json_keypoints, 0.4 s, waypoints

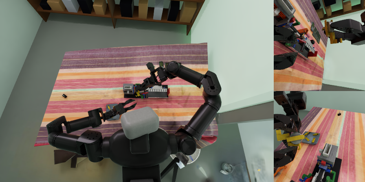R 378 -4 291, -18 67 -72, 19 -70 -69, 39. L 307 22 198, 44 -85 -30, -90 -44 -8, 22. Camera 66 0 1286, 30 0 -96, -5 -100 -2
{"right": {"points": [399.4, -84.7, 377.4, 372.2, 16.4, 311.6, 383.4, -25.0, 270.3]}, "left": {"points": [253.7, 123.2, 234.0, 288.0, 12.5, 196.5, 325.2, 30.8, 199.8]}}

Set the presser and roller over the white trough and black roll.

{"right": {"points": [399.3, -84.7, 377.4, 375.7, 2.7, 298.0, 379.5, -11.2, 284.1]}, "left": {"points": [229.5, 164.3, 251.2, 271.1, 51.0, 268.4, 307.7, 72.5, 268.8]}}
